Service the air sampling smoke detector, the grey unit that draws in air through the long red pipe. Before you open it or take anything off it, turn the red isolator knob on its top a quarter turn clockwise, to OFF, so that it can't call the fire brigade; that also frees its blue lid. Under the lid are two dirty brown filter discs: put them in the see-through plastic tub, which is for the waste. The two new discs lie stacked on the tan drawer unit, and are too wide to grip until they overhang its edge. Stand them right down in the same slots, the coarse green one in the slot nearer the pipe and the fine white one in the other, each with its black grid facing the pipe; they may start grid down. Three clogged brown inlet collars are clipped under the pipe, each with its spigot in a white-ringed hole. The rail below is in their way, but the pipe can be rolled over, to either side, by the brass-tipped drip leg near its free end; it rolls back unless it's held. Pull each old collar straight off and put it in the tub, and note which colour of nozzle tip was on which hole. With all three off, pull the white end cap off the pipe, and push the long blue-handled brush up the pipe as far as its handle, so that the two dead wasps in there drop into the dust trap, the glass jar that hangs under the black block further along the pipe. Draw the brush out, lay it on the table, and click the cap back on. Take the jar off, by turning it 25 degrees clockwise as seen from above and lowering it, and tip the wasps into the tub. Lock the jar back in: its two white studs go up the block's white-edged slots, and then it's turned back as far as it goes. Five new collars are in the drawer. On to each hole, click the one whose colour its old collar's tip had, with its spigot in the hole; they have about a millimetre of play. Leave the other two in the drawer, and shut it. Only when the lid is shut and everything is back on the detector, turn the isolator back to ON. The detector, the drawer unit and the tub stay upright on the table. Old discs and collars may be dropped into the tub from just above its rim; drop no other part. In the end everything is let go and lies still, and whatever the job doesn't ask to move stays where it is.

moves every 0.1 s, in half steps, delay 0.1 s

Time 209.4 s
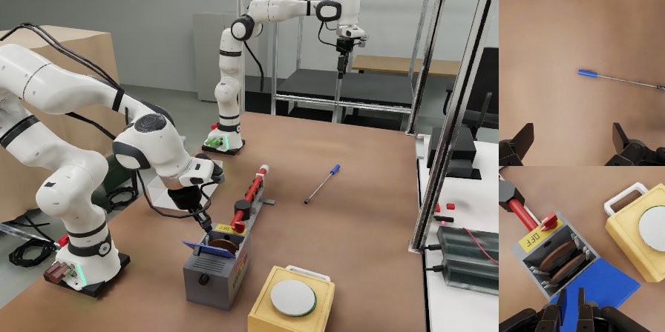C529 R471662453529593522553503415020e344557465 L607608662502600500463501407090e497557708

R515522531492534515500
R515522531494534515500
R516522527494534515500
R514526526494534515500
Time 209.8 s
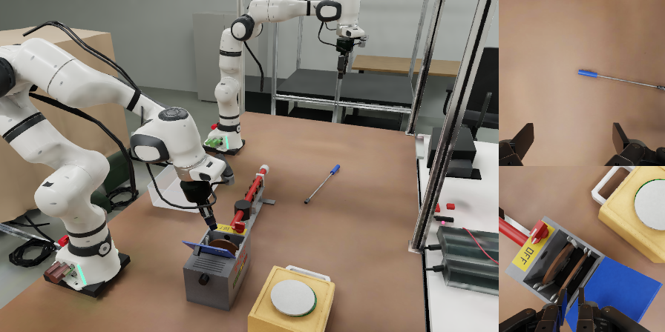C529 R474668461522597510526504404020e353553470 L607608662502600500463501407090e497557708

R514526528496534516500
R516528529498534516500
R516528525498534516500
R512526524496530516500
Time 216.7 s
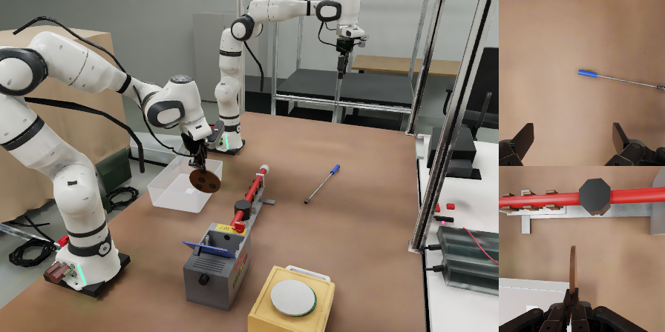C529 R458663536514597520476523406007e359552460 L607608662502600500463501407090e497557708

hold
hold
R500500514502500500493e508498499
R498504554508500499493e532492503
R489514612514500500493e565488514
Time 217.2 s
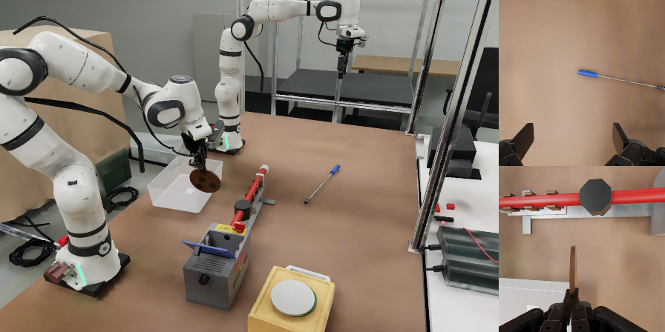C529 R458662540514597522476525406007e363551461 L607608662502600500463501407090e497557708

R476526654516500500493e592486532
R461534674518500503493e599490554
R446538678518500503493e589498568
R432544666516502502493e573508580
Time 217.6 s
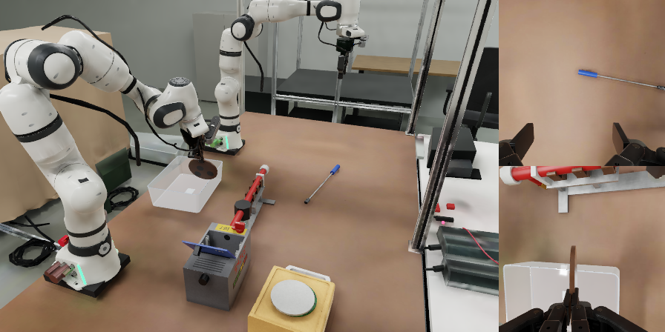C529 R450668570513594532477534409007e376550468 L607608662502600500463501407090e497557708

R427542643514504502493e553512579
R437536606510502502493e532514566
R465522559506502501493e516510541
R491508521e506504515
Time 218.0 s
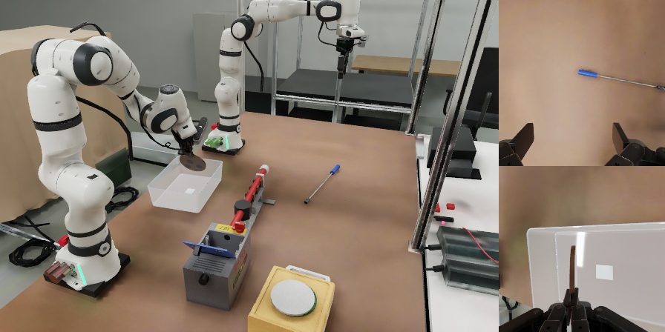C529 R435677598512591540475542413007e386552482 L607608662502600500463501407090e497557708

hold
hold
hold
hold
R500498500500500500514
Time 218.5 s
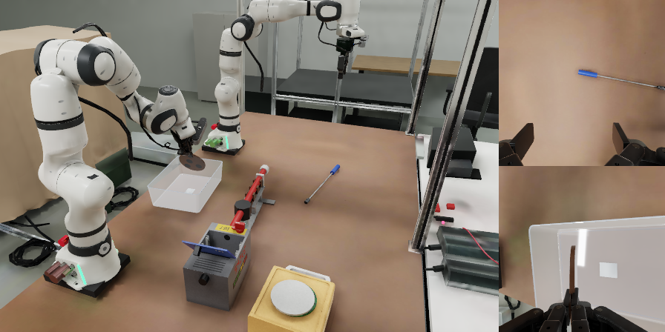C529 R435677598512591541475542413007e387552484 L607608662502600500463501407090e497557708

R500498500500500500513
R500500500500500500513
hold
hold
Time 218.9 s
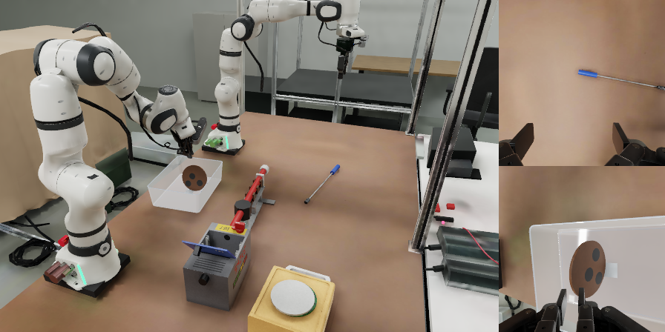C529 R435676598512591541475543413020e387552484 L607608662502600500463501407090e497557708

hold
hold
hold
R514500490e500500498
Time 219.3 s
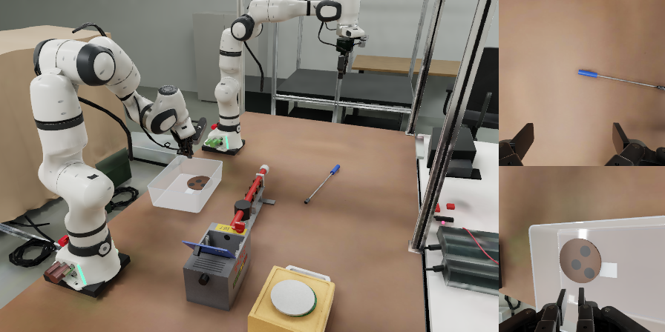C529 R435677598512591541475542413020e387552483 L607608662502600500463501407090e497557708

R549502461494500497500e504498488
R594502417489500494500e506496477
R629500370483500493500e504492464
R642500330479500495500e499492455
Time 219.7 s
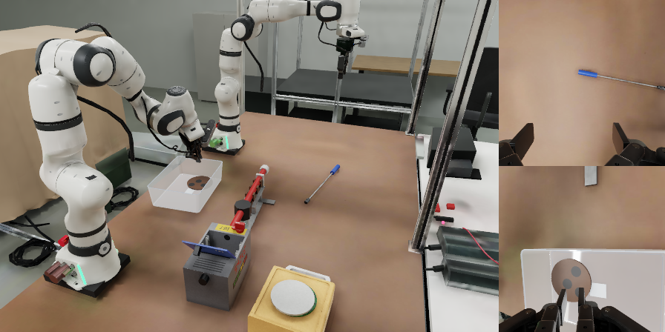C529 R450677586515592535475538411020e388552481 L607608662502600500463501407090e497557708

R639502293476498498500e493492454
R625500264475498502500e485492455
R598498246475500506500e476494456
R563496237474500508500e468494461
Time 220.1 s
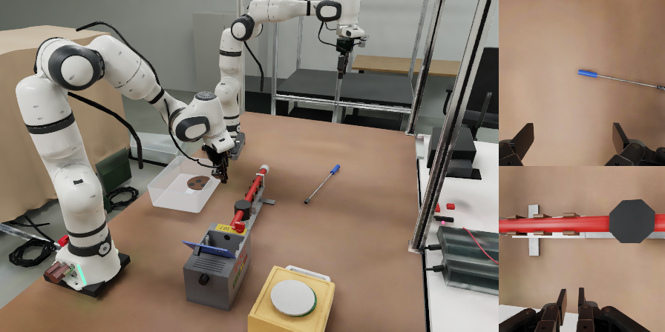C529 R481678532515598516475519405020e385550470 L607608662502600500463501407090e497557708

R527496243478500511500e462496468
R498494263484500514500e461498476
R475492294488500514500e464498482
R464492337492500513500e467500491
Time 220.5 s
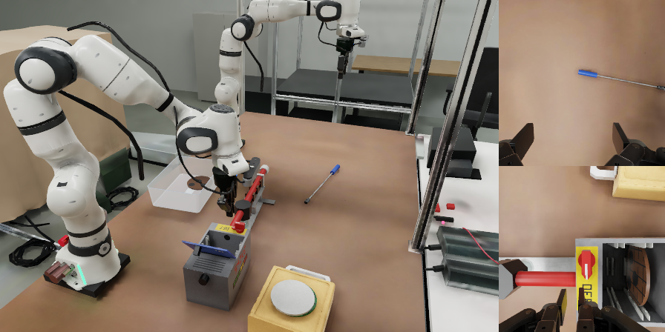C529 R483677480505600502473504404020e379549465 L607608662502600500463501407090e497557708

R463494385495500509500e474500496
R475498437499500506500e484500500
R489498482e494500499
R497498504
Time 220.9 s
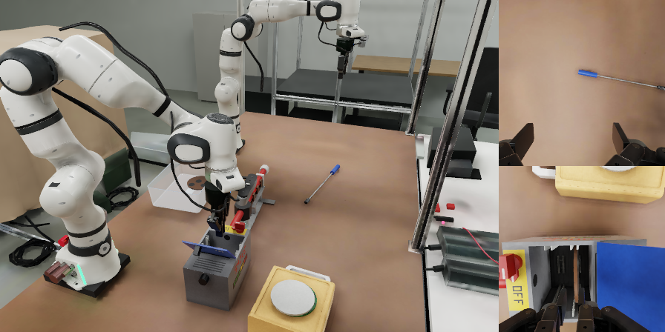C529 R478677464500600500472500404020e376549464 L607608662502600500463501407090e497557708

R499498506
R499498504
R499498504
hold
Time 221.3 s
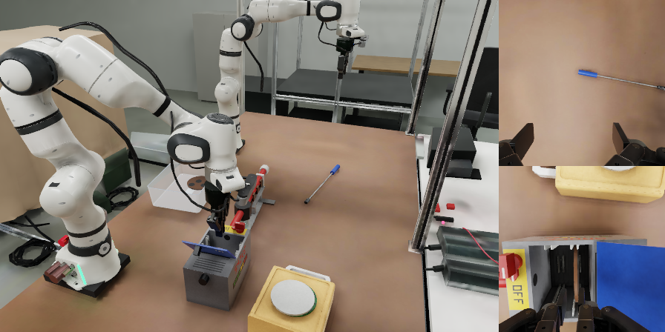C529 R478676464500600500472500404020e376549464 L607608662502600500463501407090e497557708

hold
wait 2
R498524500
R498550500
R502568498
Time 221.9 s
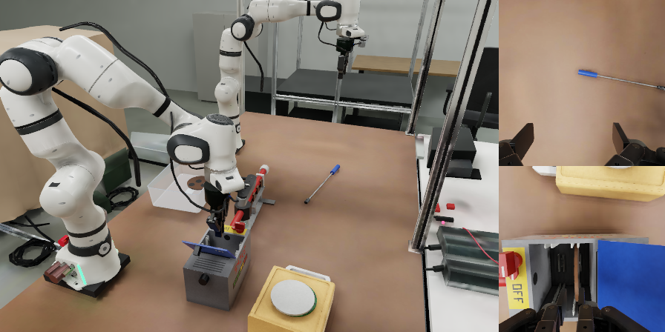C529 R477681464500600501472501404020e378550464 L607608662502600500463501407090e497557708

R506564499
R504554499
R502552500
R502534500
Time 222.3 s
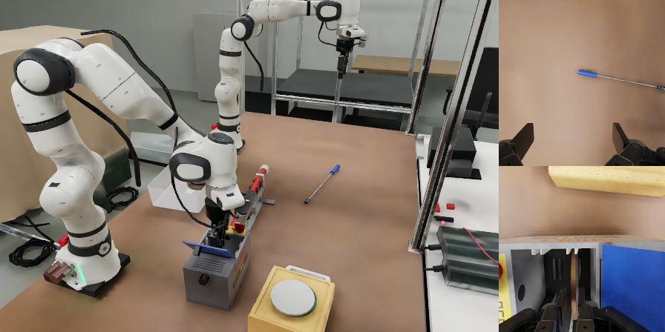C529 R478691464500600501472501404020e385550464 L607608662502600500463501407090e497557708

R504514501
R502498500500500500480
R500500500500500500480
R500502500500500500483
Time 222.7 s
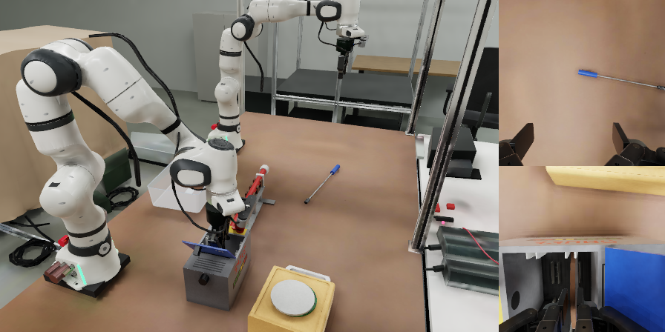C529 R478695464500600501472501404007e389550464 L607608662502600500463501407090e497557708

R502502500500500500493
R502468500500500500493
R502434500500500500493
R498402500
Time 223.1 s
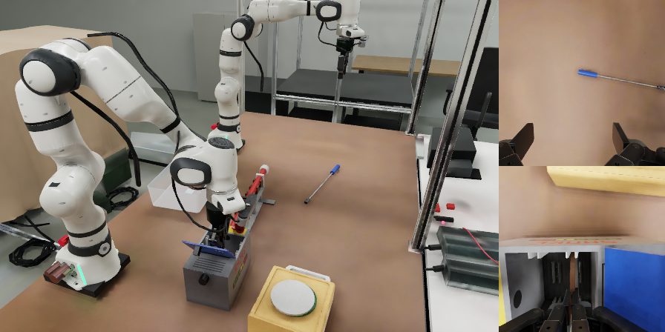C529 R478691464500600501472501404007e386550464 L607608662502600500463501407090e497557708

R496400499
R498406498
R500406498
R498402498
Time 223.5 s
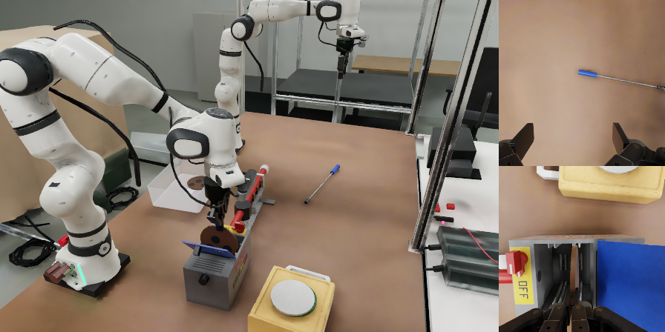C529 R478668464501600501472501404007e371550464 L607608662502600500463501407090e497557708

R496404497
R498412498
R498420498
R498458498
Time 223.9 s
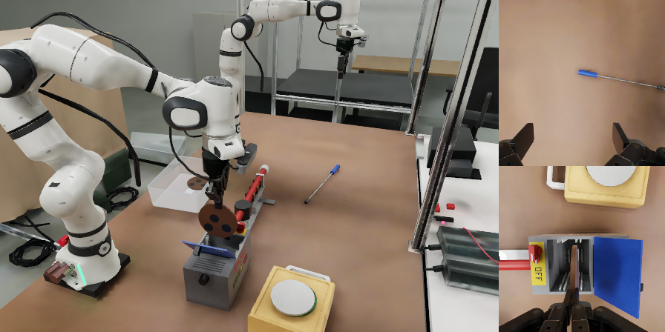C529 R478649464501600501472501404007e364551463 L607608662502600500463501407090e497557708

R498488498
R500508498
R502504498
hold
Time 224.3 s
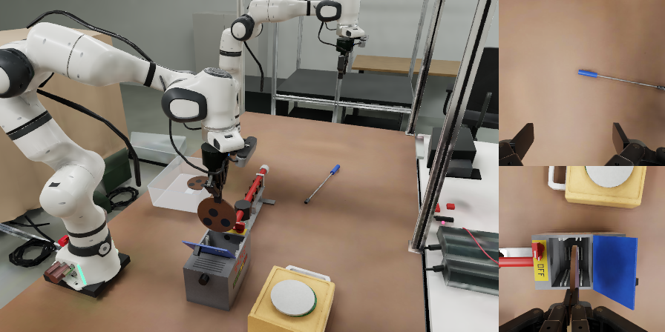C529 R478647464500600501472501404007e363551463 L607608662502600500463501407090e497557708

hold
hold
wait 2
R503504521500500498493e498500500
R503516575503498494493e493502493
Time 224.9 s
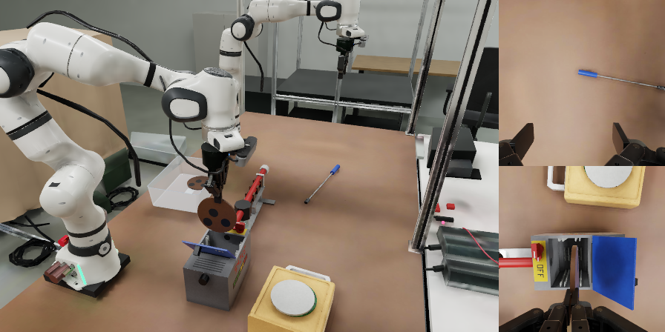C529 R478647465501600500472501404007e363551463 L607608662502600500463501407090e497557708

R493532649508496489494e484504483
R471544698512496486493e478506474
R445546710515498484493e475508468
R423544699518500487493e479508462
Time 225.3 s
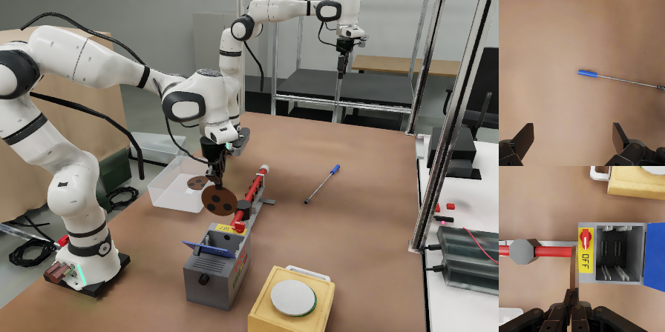C529 R473655503510599508476510403007e361551459 L607608662502600500463501407090e497557708

R411540668518500491493e486508461
R418530623515500494494e493506467
R449516569510500498494e497504479
R483504522e497502491
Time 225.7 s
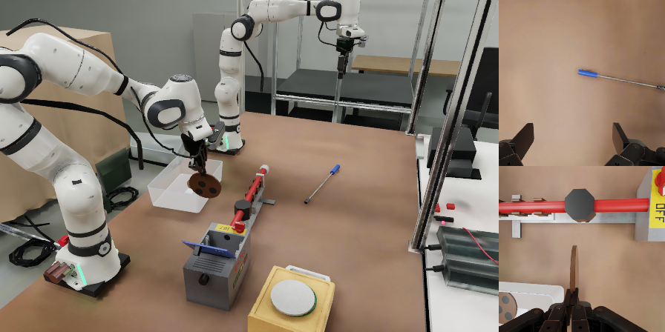C529 R457662531514597518477521405007e359552453 L607608662502600500463501407090e497557708

hold
hold
hold
hold
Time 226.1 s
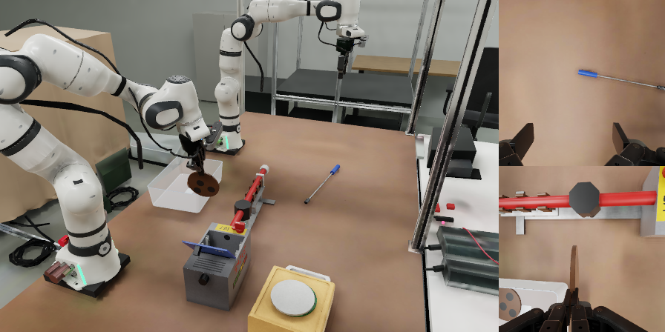C529 R457662531514597519477522405007e359552453 L607608662502600500463501407090e497557708

R499500520e512496504
R497506570506500499494e540490516
R492516640514500500493e579482538
R476532693520500501493e603480566
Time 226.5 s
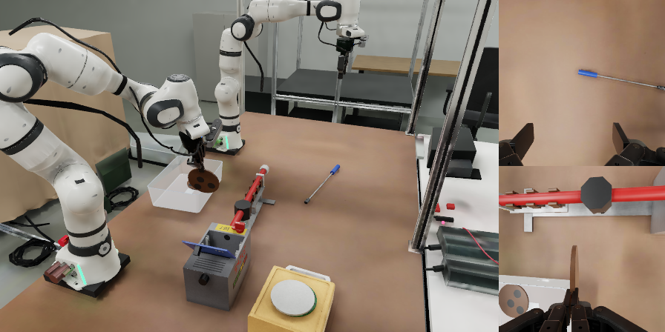C529 R455663545515596524478527406007e366551457 L607608662502600500463501407090e497557708

R455540714522502501494e605488591
R432546708520502503494e585502602
R418548680517502505493e563510605
R428544637514504504493e541516591
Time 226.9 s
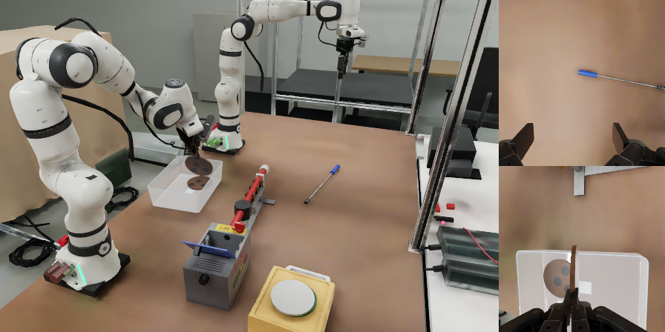C529 R441672588512592537476539411007e382550474 L607608662502600500463501407090e497557708

R455528580510504502493e520512556
R484510528e507504519
hold
R503498496
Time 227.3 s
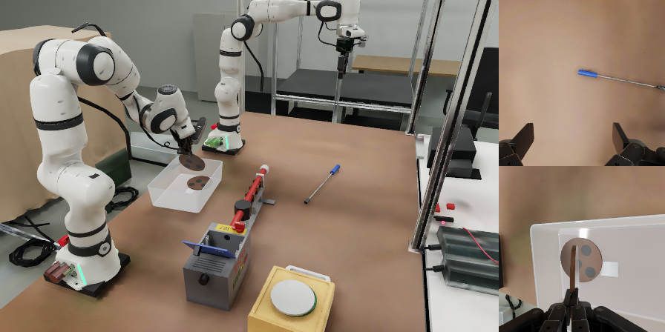C529 R435676599512590541474543413007e386552483 L607608662502600500463501407090e497557708

hold
hold
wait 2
R500500500500500500514
R500500500500500500514
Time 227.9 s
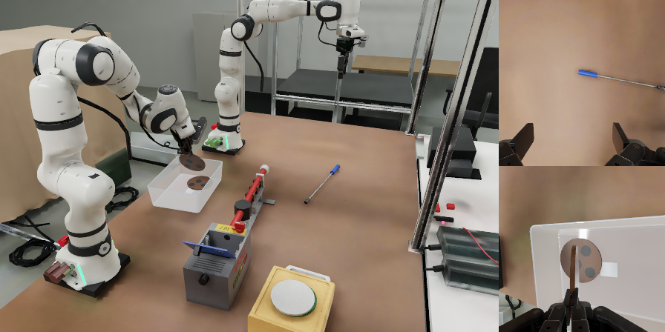C529 R435676598512590541474543413007e386552483 L607608662502600500463501407090e497557708

R500500500500500500513
hold
hold
hold
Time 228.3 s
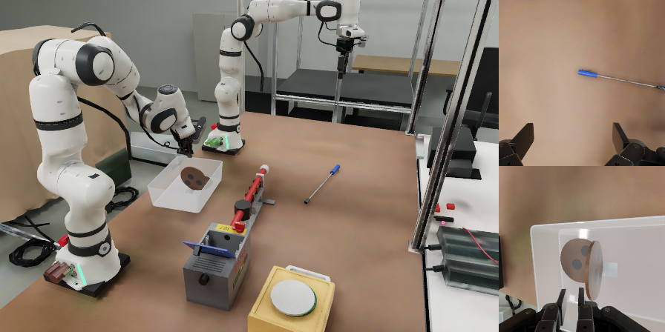C529 R435676598512590541475543413020e386552483 L607608662502600500463501407090e497557708

hold
hold
hold
hold
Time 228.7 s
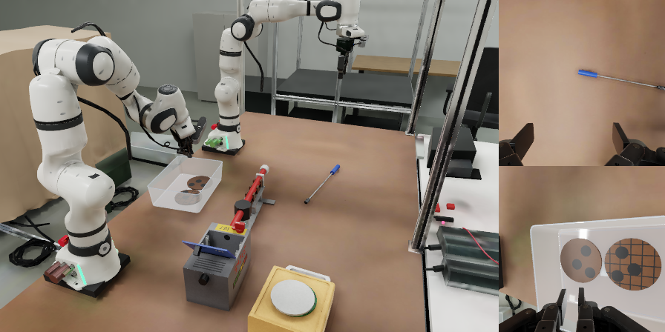C529 R435676598512590541475543413020e386552483 L607608662502600500463501407090e497557708

R512500498500502502500e504500503
R544504489497512504500e511502506
R593506474495524507500e526506512
R639512455492536511500e540510516
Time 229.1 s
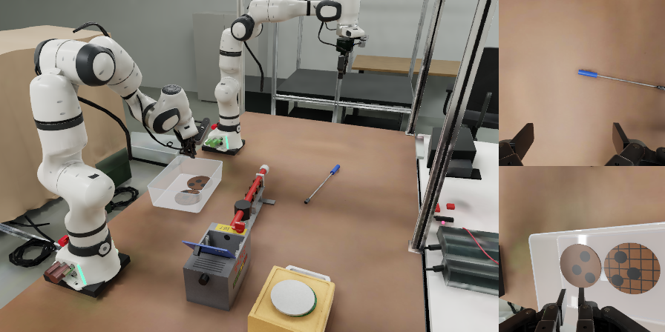C529 R445676595513591538465541416020e390553484 L607608662502600500463501407090e497557708

R672514431492546513500e554514514
R695518403492552515500e563516510
R707522368489558517500e573520501
R710524332489564519500e578524492
